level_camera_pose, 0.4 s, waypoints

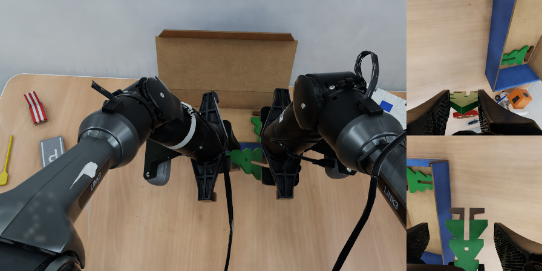R 107 528 316, -11 96 26, -4 25 -97, 71. L 46 530 315, 54 82 20, 3 -25 97, 31. Camera 655, 0 83 56, 100 0 0
R527632329489596526496525403071 L511632329554582520503475597031

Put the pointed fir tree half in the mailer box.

R524642331488596527496527404072 L511633329552583520504474596000
